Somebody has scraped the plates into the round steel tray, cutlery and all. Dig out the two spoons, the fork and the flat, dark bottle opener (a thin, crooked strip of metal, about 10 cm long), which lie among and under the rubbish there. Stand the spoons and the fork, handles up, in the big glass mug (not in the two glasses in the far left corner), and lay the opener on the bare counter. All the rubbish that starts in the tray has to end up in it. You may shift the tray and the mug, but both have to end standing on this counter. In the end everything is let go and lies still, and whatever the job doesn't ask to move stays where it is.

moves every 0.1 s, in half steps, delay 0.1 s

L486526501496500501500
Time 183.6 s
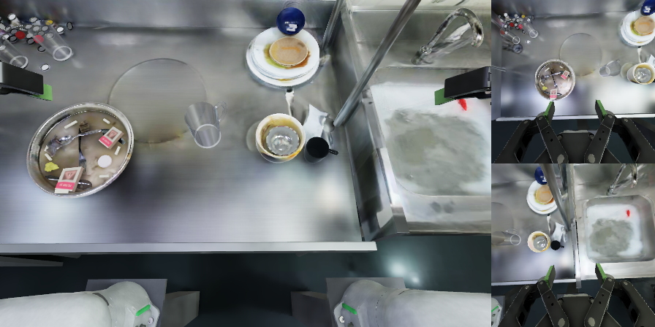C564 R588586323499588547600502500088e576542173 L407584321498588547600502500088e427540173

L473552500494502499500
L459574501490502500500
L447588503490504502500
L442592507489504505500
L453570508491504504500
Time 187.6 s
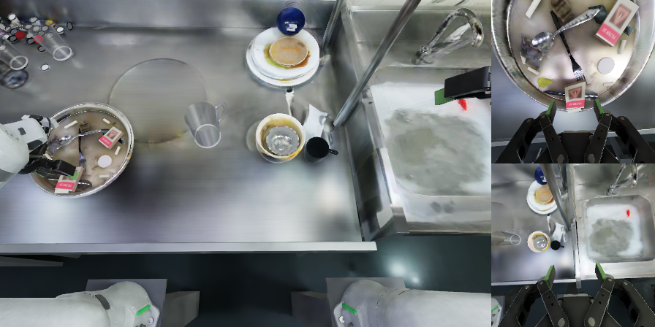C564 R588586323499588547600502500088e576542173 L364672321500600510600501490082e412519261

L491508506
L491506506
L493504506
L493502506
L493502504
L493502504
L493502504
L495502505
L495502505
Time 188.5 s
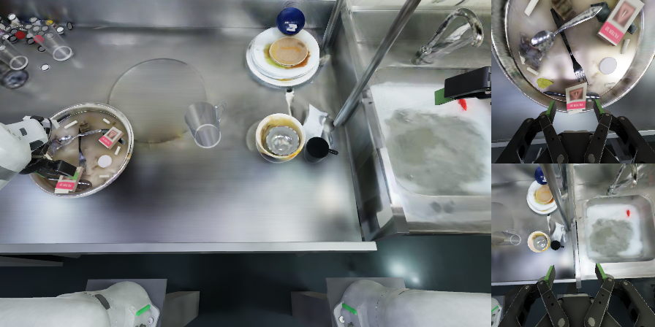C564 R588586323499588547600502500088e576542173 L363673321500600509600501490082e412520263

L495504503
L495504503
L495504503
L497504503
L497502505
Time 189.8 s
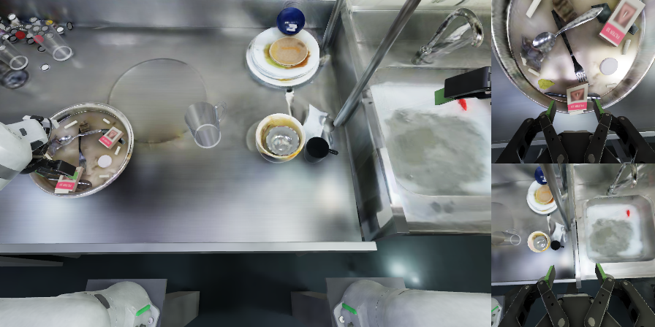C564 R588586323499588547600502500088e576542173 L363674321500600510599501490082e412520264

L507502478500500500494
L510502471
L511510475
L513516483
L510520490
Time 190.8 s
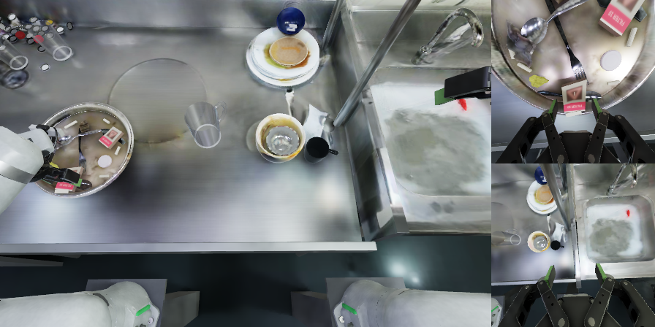C564 R588586323499588547600502500088e576542173 L364679318500600510599501490076e411522267

L498508502
L498506502
L498502502500500500460
L498500502500500500460
L500498502502500500460
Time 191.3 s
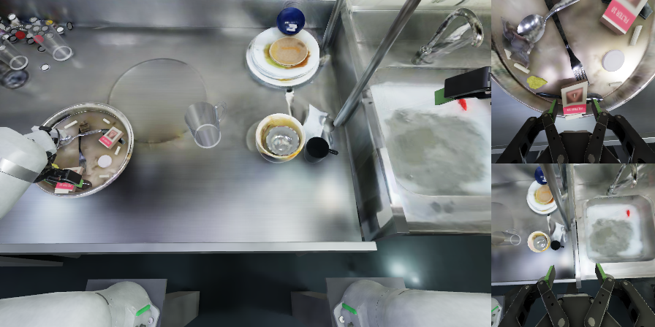C564 R588586323499588547600502500088e576542173 L364681318500600509599501490066e411523269

L500498500502500500460
L500498500500500500460
L500498500500500500460
L500498500500500500460
hold
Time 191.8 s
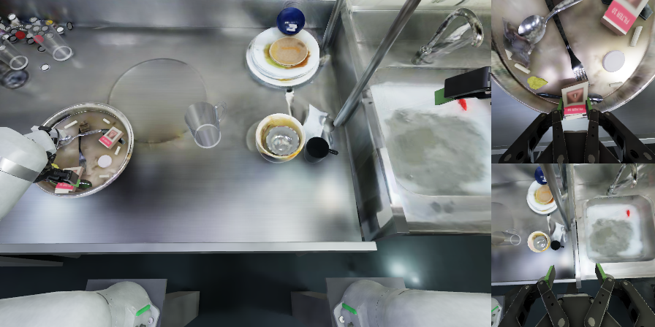C564 R588586323499588547600502500088e576542173 L364681318500600510599501490048e411523269

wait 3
L501470496
L501442494
L504416491
L518396490
L534412488505498493490
L542438487506498490490
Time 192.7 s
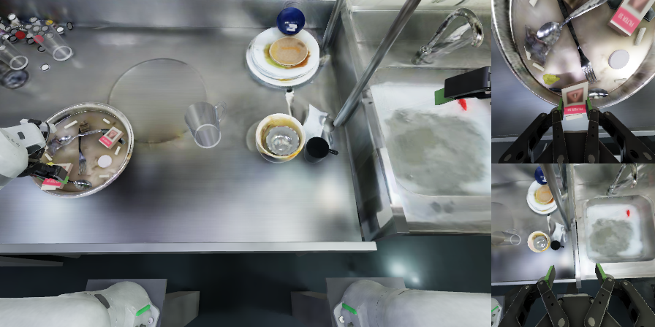C564 R588586323499588547600502500088e576542173 L359673319495600507599505488048e411520263

L544464484506498490490
L538482486503498493490
L532490487
L528490490
L525488493
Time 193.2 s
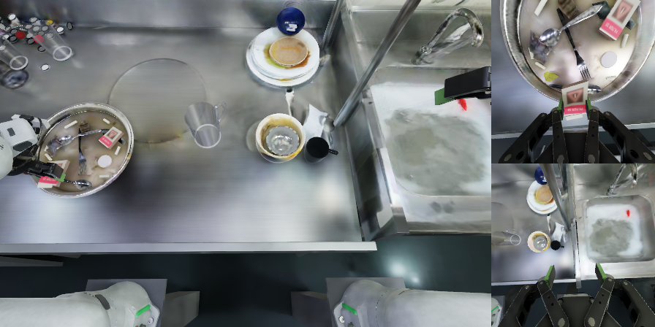C564 R588586323499588547600502500088e576542173 L361668318498600509599503489048e411517255

L525488493
L523488491
L523488491
L523488491
L523488491
L523488491
L523488493
L520488496
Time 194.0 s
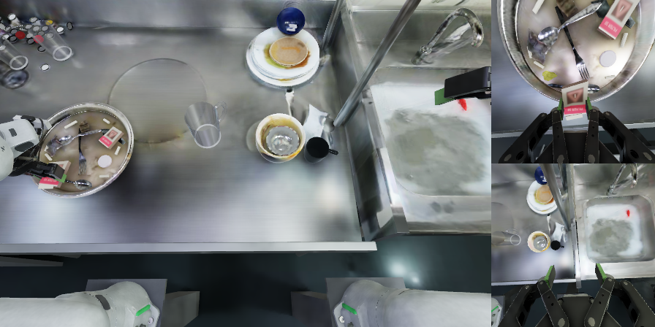C564 R588586323499588547600502500088e576542173 L362668317498600509599503489048e411517254

L514490499
L506492499
L504496499
hold
hold
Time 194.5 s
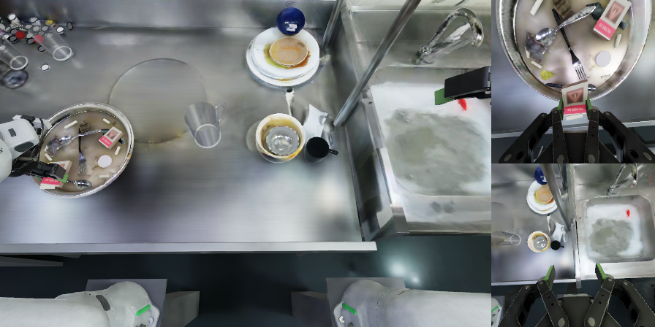C564 R588586323499588547600502500088e576542173 L364667317499600510599502489048e411516251

hold
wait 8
L514500509500510500490
L529498520500520502490
L552496534501534504490
L569496544501546504490
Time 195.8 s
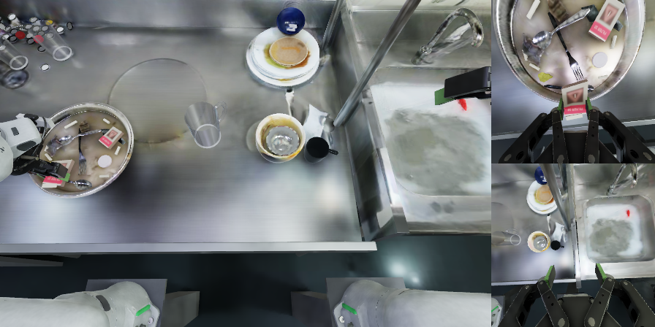C564 R588586323499588547600502500088e576542173 L366666318499600509599502485048e412516251

L579496552501554504490
L581496554501558506490
L575510551499556506490
L566520549499550506490
L541522538501538506490
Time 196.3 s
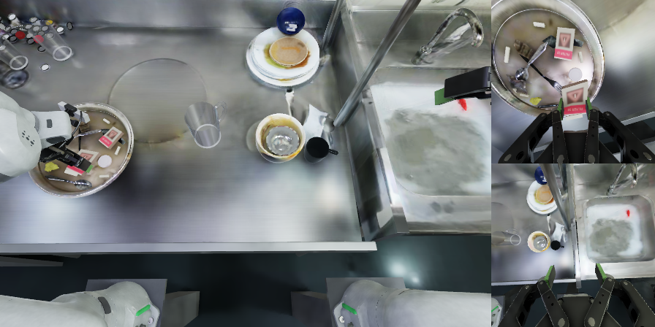C564 R588586323499588547600502500088e576542173 L382666327500600510590504456048e415516252

L517540529501524504490
L497556523501512504490
L487568517499506504490
L481572514495504507490
L479568515495504507490
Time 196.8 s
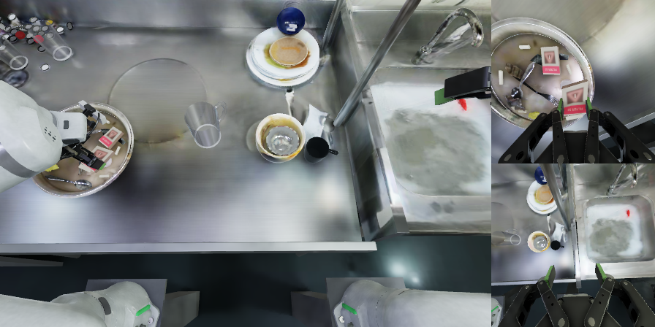C564 R588586323499588547600502500088e576542173 L388669330502599512584505445048e417517256

L477556515495504507490
L479550515497502505490
L480548513
L482548512
L482548510
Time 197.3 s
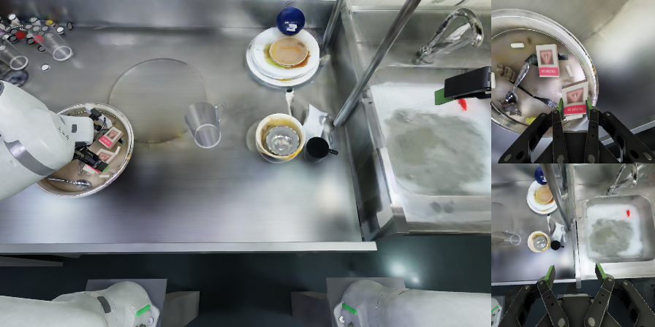C564 R588586323499588547600502500088e576542173 L388674331501599510583505445048e418519263

L484548510
L484542510
L486538509
L485534507
L485532507
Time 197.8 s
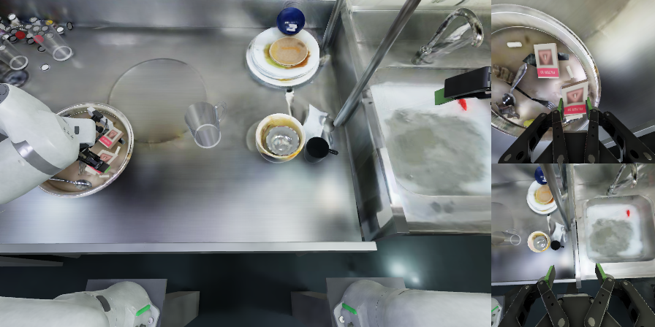C564 R588586323499588547600502500088e576542173 L387676332501599510583505445048e418521266

L485532507
L485532507
L487532507
L487532505
L487532505
L487532505
L487532505
L487532505
L488532503
L490528500
L493520497
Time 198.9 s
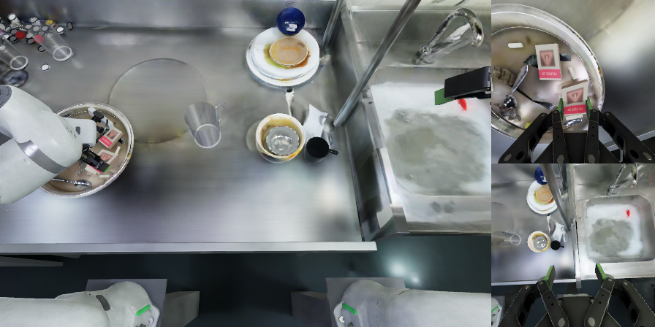C564 R588586323499588547600502500088e576542173 L386678333500599511583506444048e418522269

L497512497
L499506496
L501504494
L501504494
L501504494
L501504494
L501504494
L501504494
L501504494
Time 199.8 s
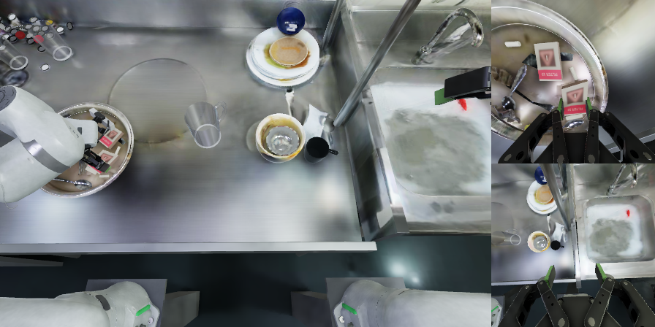C564 R588586323499588547600502500088e576542173 L386679333499599510583506444048e418523271

L501504494
L501502496
hold
hold
hold
L502500498500500500514
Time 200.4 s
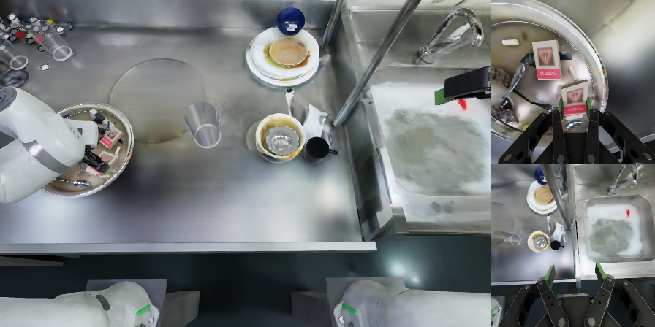C564 R588586323499588547600502500088e576542173 L385680333499600510583506444048e418523271

L502498498500500500514
L502498498500500500514
L502498498500500500509
L501468496
L502440491
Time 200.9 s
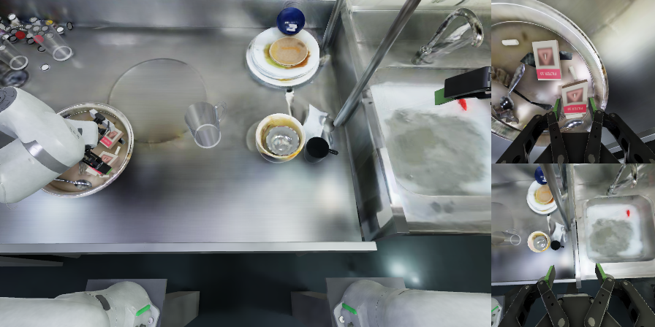C564 R588586323499588547600502500088e576542173 L385680333499600510583506444062e418523271

L491420486500514502500
L489408480502526500500
L484426473503538497493
L476448466503546495493
L470470466502554498489
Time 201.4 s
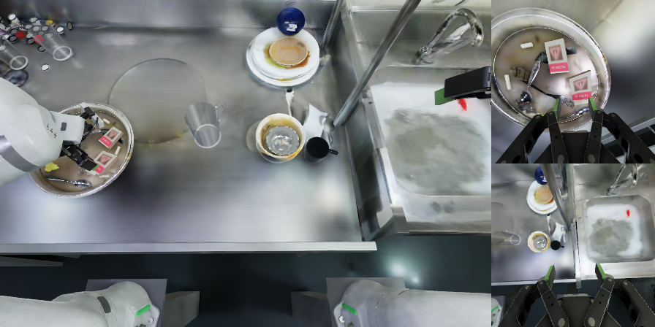C564 R588586323499588547600502500088e576542173 L380671333497599510574509433059e417519263

L464484467500554500495
L461488472500554500492
L462490476502554498495
L461490480502554498492
L458492485500554498495
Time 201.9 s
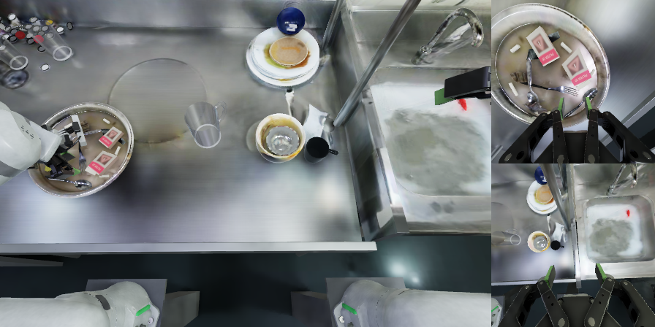C564 R588586323499588547600502500088e576542173 L371670327499599511545510411046e414519260

L457492489500554500492
L456494493500554500495
L453498492498554500492
L453502492498554500495
L449506493496554501492
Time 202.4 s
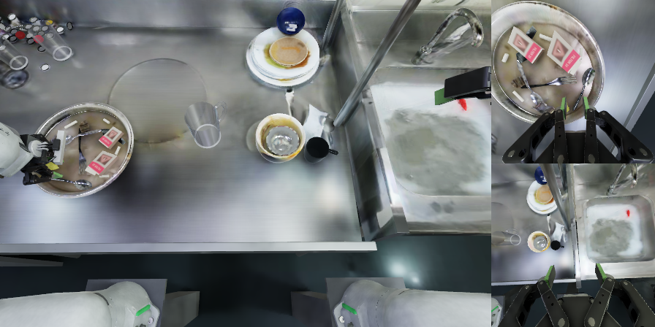C564 R588586323499588547600502500088e576542173 L362669324502599511511511401036e411519259

L449508493496554501495
L465508497496538499500
L478518501498524498500
L489528506498514498500
L493532508498510498500
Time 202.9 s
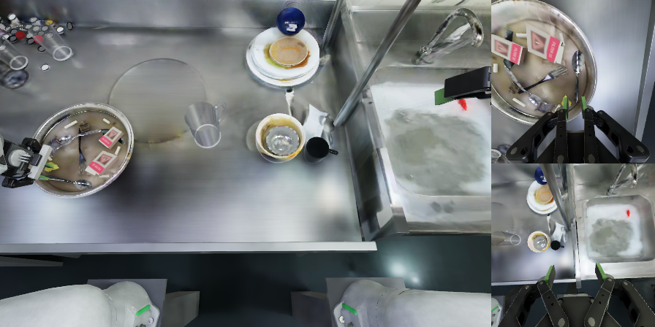C564 R588586323499588547600502500088e576542173 L354670322503599510484510402030e408520261

L492532508498508498500e473516526
L487528507498506500500e469516519
L485526505
L482522502498506502500
L484520501498508502500
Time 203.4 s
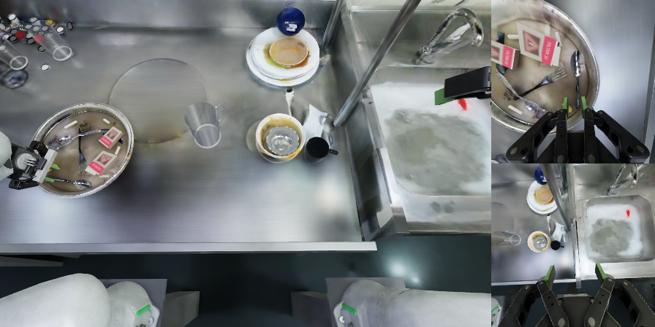C564 R588586323499588547600502500088e576542173 L354675322505599509481510402030e404522265

L489516505498508502500
L491512506e476508501
L491506506e479504498
L491502504
L488500501
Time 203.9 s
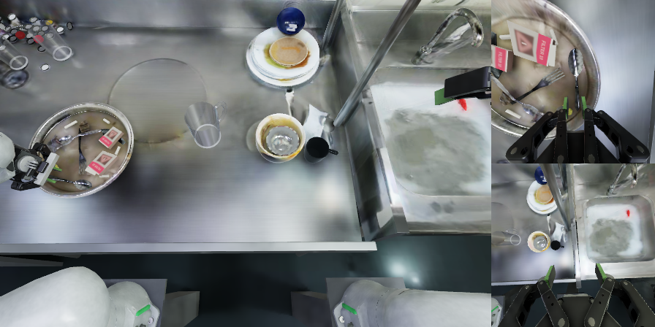C564 R588586323499588547600502500088e576542173 L354678323505599509477510403030e401524266

L492500502
L495500503
L495500503
L495500503
L492500502
L494500501
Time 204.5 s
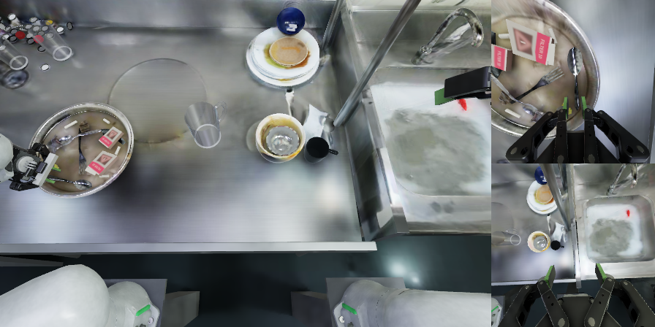C564 R588586323499588547600502500088e576542173 L353677323505599509476510403030e401524266

L496500501
hold
hold
hold
hold
hold
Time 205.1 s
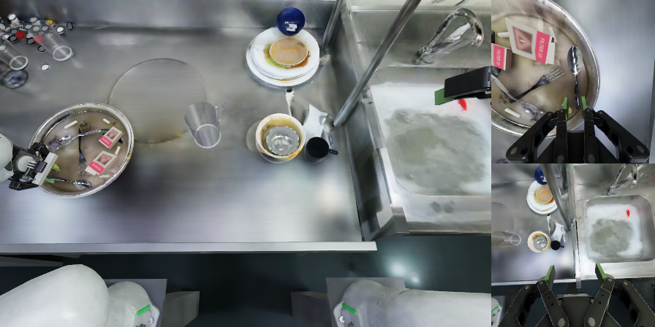C564 R588586323499588547600502500088e576542173 L353677323504600509476510403030e401524266

hold
L498510498
L497518497
L499524496500498500500
L499526494
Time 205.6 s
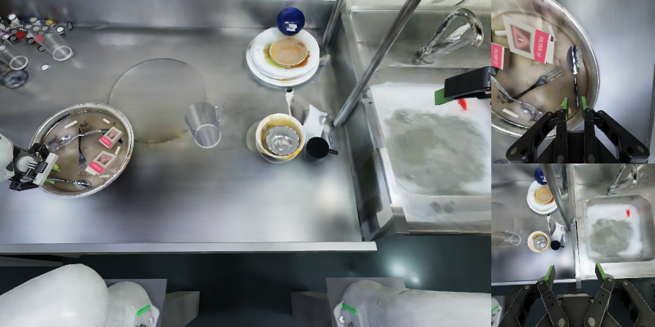C564 R588586323499588547600502500088e576542173 L352678322504600508477509403030e400524266

L500524498e469512499
L500520502e466510495
L498514502
L496510499
L498508500
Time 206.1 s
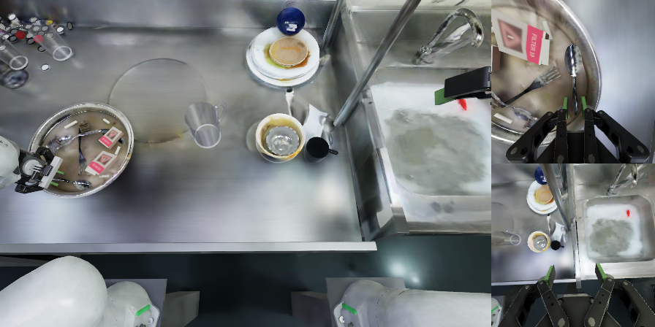C564 R588586323499588547600502500088e576542173 L352682322504600508478509403030e395526267

L502508502
L502510500500500500494e477506491
L502510500500500500494e473506488
L500510498500498500491
L499514496
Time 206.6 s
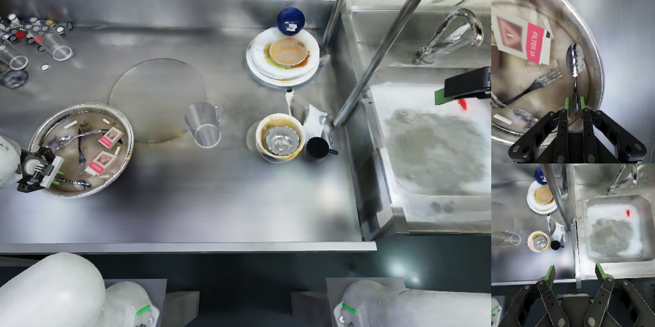C564 R588586323499588547600502500088e576542173 L352683323504600509478509403024e393527266

L501514496500500498476
L503514497500500498479
L505514497500500498480
L506514499500502498481
L505514497500502500481
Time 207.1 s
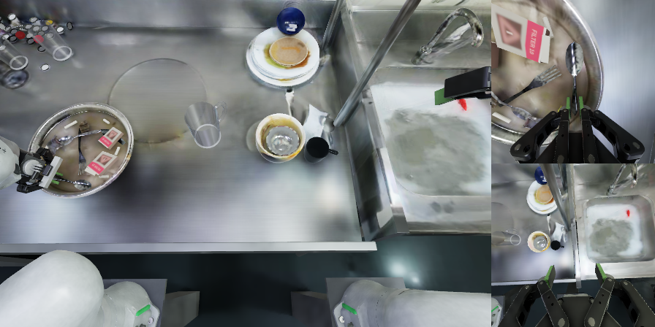C564 R588586323499588547600502500088e576542173 L352683323504600509479509403019e392526264

L505514497500502500481
L505514497
L505514497
L505514497
L505514497
L505484495
L507454492501500504490
L514408487502496508490
L519360484503490512490e612428404
L545354480501474514490
L571364476501460514490
L588396473499452513490
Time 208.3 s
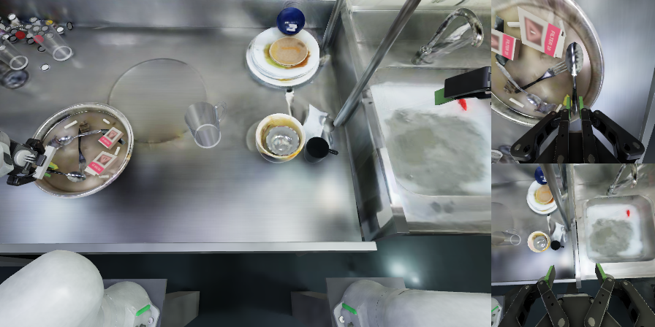C564 R588586323499588547600502500088e576542173 L352671325498599511486510402019e399522259

L596422473498448511490
L593438476498446511490
L586444479496446511490
L579444479495446513490
L575442479493446514490
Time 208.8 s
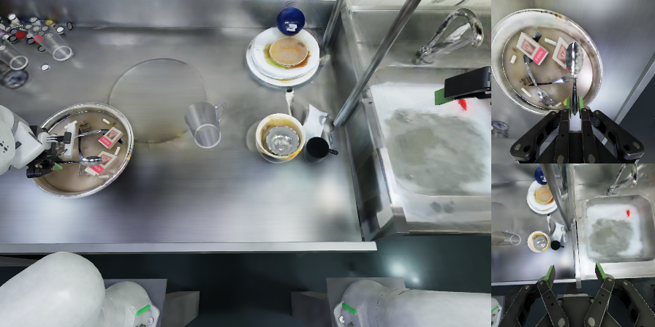C564 R588586323499588547600502500088e576542173 L368661325489599508518510402019e414516249

L571440478493444514490
L569438477493444514490
L567438477491444516490
L566438482489446517490
L566438486489446515490
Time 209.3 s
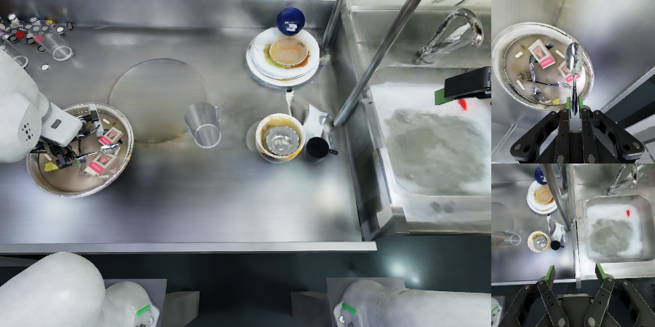C564 R588586323499588547600502500088e576542173 L382655325482598498551508414019e425514244

L567438489488444513490
L568438493490444508490
L572440494489444506490
L576442494489444505490
L580442493486444503490
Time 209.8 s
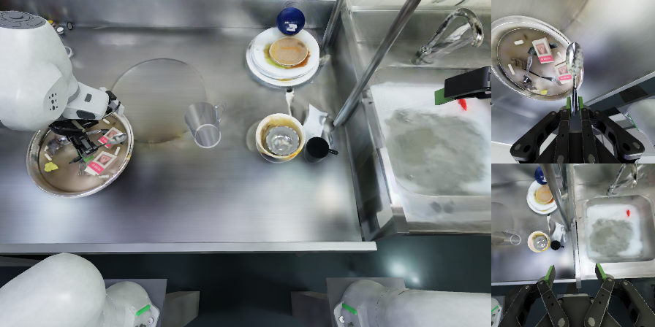C564 R588586323499588547600502500088e576542173 L394648326478596484577507436019e430514242

L583446494486444501490
L585448498485442499490
L590454499485442495490
L593458502482442494490
L595462504481444490490
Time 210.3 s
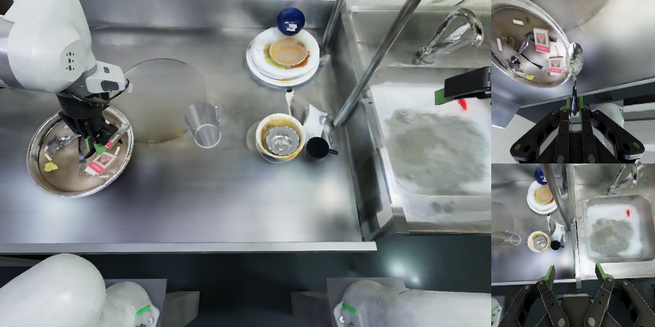C564 R588586323499588547600502500088e576542173 L407639325481594470594508467019e431515243

L597462505479444488490
L602462506479444486490
L604460508476446485490
L609460513474446483490
L614458518474448483490
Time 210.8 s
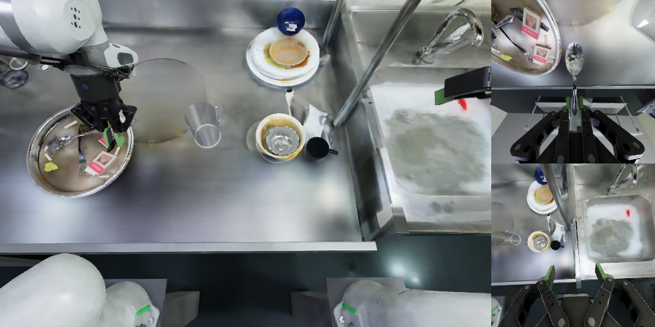C564 R588586323499588547600502500088e576542173 L421633327497590457600504501019e426516250

L617458521471450482490
L618456525471454480490
L596462518475466481490
L595462520475468481490
L599460523473468479490
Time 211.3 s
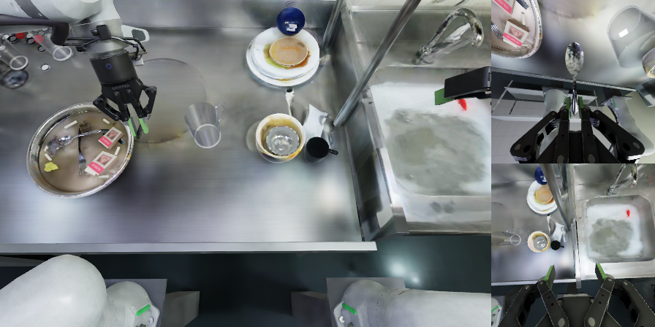C564 R588586323499588547600502500088e576542173 L437629332516584448595500530019e418518260

L592462519475472481490
L597460524473472479490
L602458527472470475490
L595458522474474477490
L596456526474474475490
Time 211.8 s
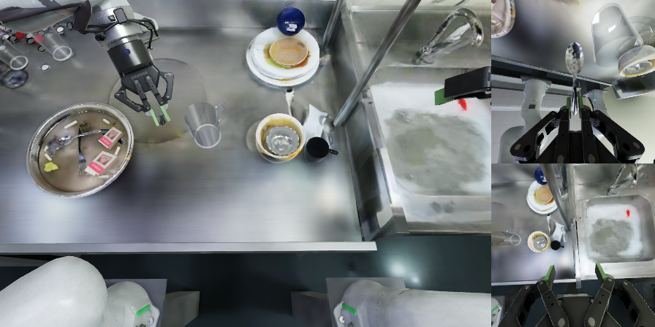C564 R588586323499588547600502500088e576542173 L451625337534575443587498549019e412523269

L593456525476474475490
L589456524476476476490
L567462514482484481490
L560464512484486483490
L555464508486488483490
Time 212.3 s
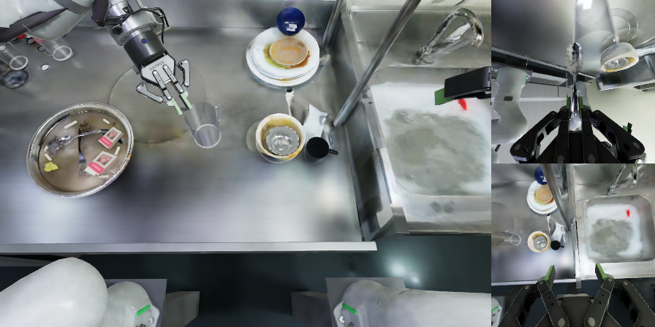C564 R588586323499588547600502500088e576542173 L463622342550565443578496563019e408527275

L555464508488488482490
L551466507488490484490
L546468506491492486490
L542470505491494488490
L540472506493494487490
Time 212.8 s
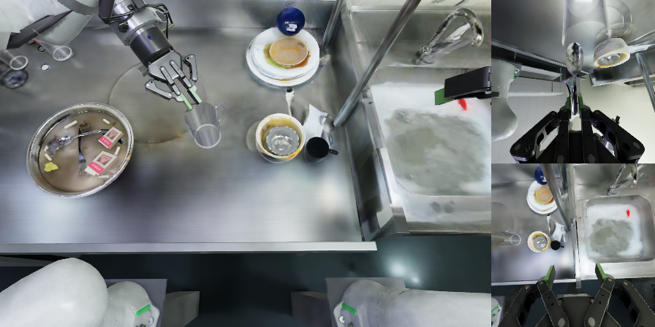C564 R588586323499588547600502500088e576542173 L468620344557559443573495568019e407528277

L541472508493494487490
L541474508493492487490
L536476506494494489490
L531478503496496491490
L527480502496498491490
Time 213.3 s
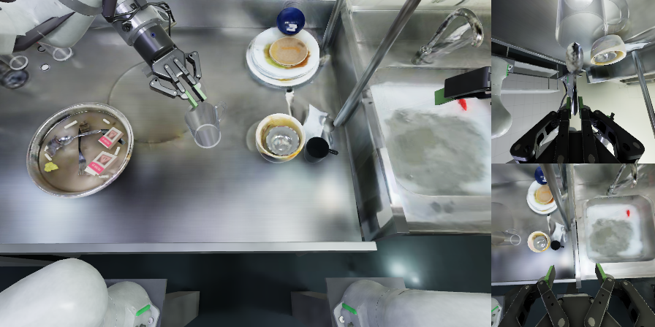C564 R588586323499588547600502500088e576542173 L471618345561556444570495571019e407529278

L525478503498498492490
L525480503498498492490e519496502
L525478501498500492490
L525480501498500492490
L524476499498500492490
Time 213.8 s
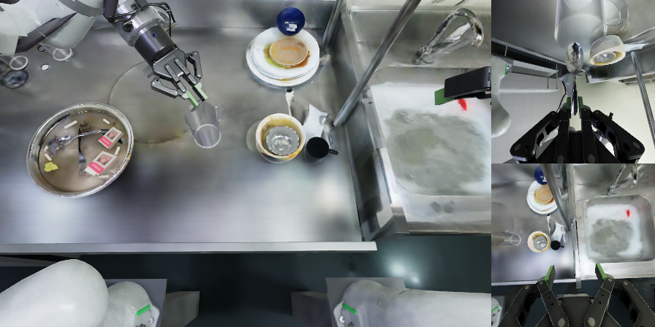C564 R588586323499588547600502500088e576542173 L472619345561556444570495572019e407529279

L522476497498500492490
L522474497498500492490
L522476497498500492490
L522474497498500492490
L522476497498500492490
L522476497498500492490
L519490502495500487490
L516504507490502484490
L510526516485502477490
L507544525479504470490
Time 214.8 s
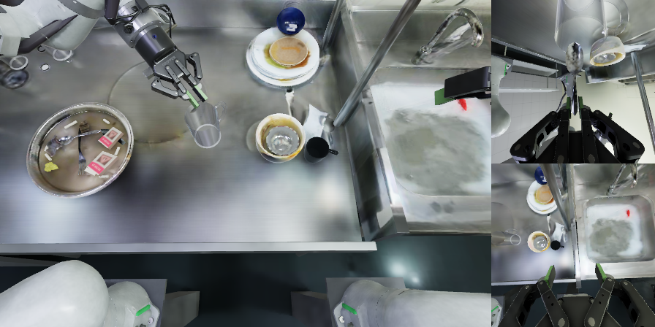C564 R588586323499588547600502500088e576542173 L471620346562555444569496572019e406531281

L504556530479504468490
L501562531479506470490
L498562529484508475490
L497552523491510479490
L498538519497510484490
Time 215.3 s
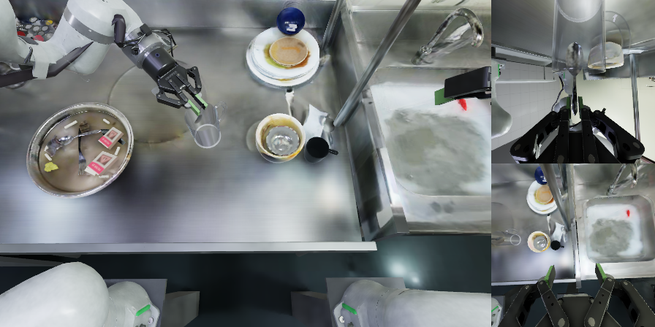C564 R588586323499588547600502500088e576542173 L470634351570539440567497575019e399545293

L501524512499510488490
L500514508500510490490
L501508504502510491490
L502504502502510491490
L504502499503510493490
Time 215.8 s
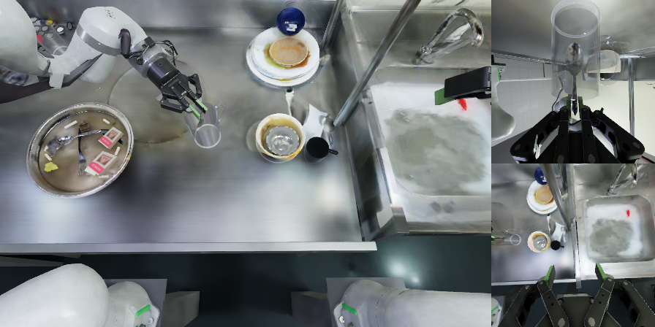C564 R588586323499588547600502500088e576542173 L468642354571535439566496575019e397555299

L503500497503510493490
L505502495503510493490
L505502495503510493490
L505500493503510493490
L507496492503510493490
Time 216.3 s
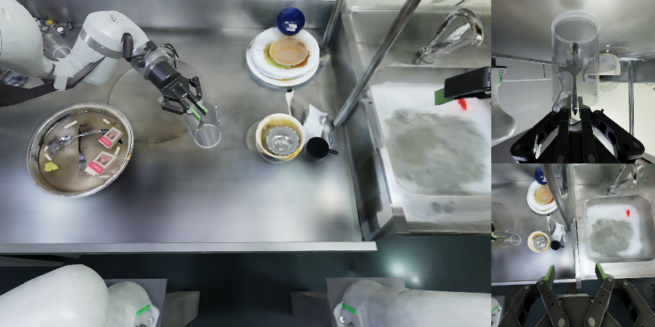C564 R588586323499588547600502500088e576542173 L468645355571534438567496574019e397557300

L507490492503508493490
L507486492503508493490
L507484492503508493490
L507484492503508493490
L507484492503508493490
L507484492503508493490
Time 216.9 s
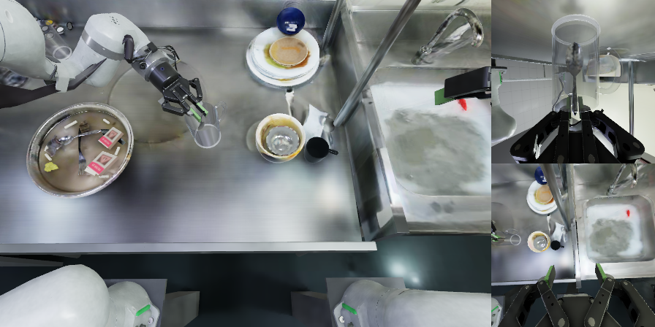C564 R588586323499588547600502500088e576542173 L468646355571534438567496574019e397558301

L507486494503508495490
L506490499503504495490
L504492499
L500494500
L500494498
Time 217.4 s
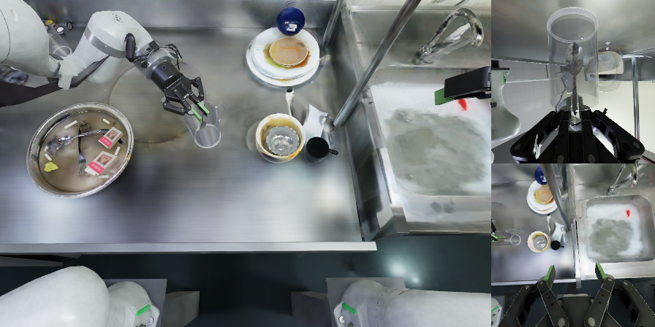C564 R588586323499588547600502500088e576542173 L469645355569534436570494571019e398558301

L500492498
L500492498
L502492498
L502492498
L502492498
L502492498
L502492498
L502492500500500498517
L502492500500498498517
L502492500500498500517
